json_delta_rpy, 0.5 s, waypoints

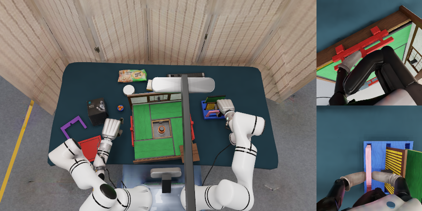R 460 -334 99, 0 12 -99, 100 4 1, 7, tips 14 97 111, 5 110 146, -8 77 94, -25 82 77, -43 75 77. L 365 228 141, 24 -56 -79, 90 -18 39, 31, tips 20 94 119, 44 121 142, 34 76 79, 51 74 70, 61 80 51. Camera 15 45 1238, 40 -2 -92, -3 -100 1

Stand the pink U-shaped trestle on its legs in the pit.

{"right": {"position": {"x": -3.8, "y": 53.2, "z": 84.6}, "rotation": {"roll": -0.1, "pitch": -0.6, "yaw": 8.0}, "grip": 0.00, "index": {"index_x": 0.0, "index_y": -0.2, "index_z": -0.1}, "little": {"little_x": 0.0, "little_y": 0.0, "little_z": -0.1}}, "left": {"grip": 0.38, "thumb": {"thumb_x": -0.3, "thumb_y": 0.3, "thumb_z": -0.6}, "index": {"index_x": 0.0, "index_y": -0.8, "index_z": -0.2}, "middle": {"middle_x": -0.1, "middle_y": 0.0, "middle_z": -0.2}}}
